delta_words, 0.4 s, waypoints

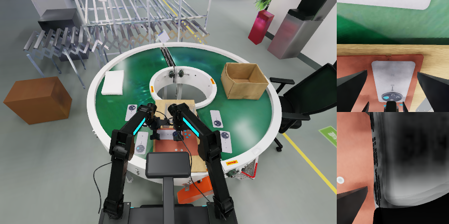R 75 836 517, -1 100 0, -2 0 100, 83. L -39 842 530, 37 93 2, -3 -1 100, 83. Camera 922, 2 76 64, 100 -2 0

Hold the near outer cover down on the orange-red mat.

R left 2 up 1 near 2 tipaway 0 open 1 L right 10 up 2 near 1 cw 1 tipright 3 open 1
